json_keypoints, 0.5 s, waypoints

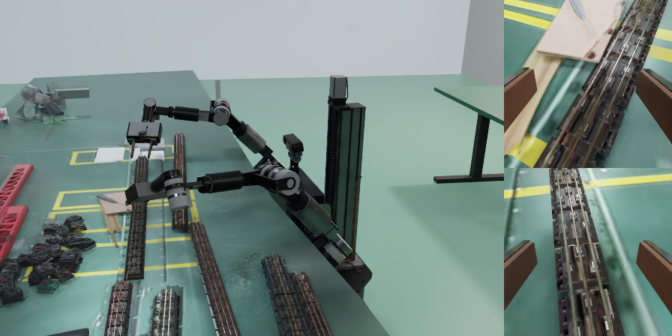R 703 -176 75, 21 79 -57, 97 -23 3, 64. L 730 326 76, 37 -73 -57, -92 -39 -8, 64. Base. Camera 726 2120 835, -20 -92 -34, -98 22 0
{"right": {"points": [678.3, -271.3, 143.6, 662.1, -166.1, 73.9, 744.1, -185.8, 76.2]}, "left": {"points": [685.6, 413.8, 144.5, 691.3, 309.1, 72.7, 768.0, 342.2, 79.5]}, "base": [0.0, 0.0, 0.000]}

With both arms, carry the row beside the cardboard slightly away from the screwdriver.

{"right": {"points": [677.7, -272.4, 125.5, 662.1, -167.6, 55.3, 743.9, -187.4, 58.0]}, "left": {"points": [687.6, 413.9, 125.1, 687.6, 306.5, 53.7, 774.0, 343.0, 60.9]}}
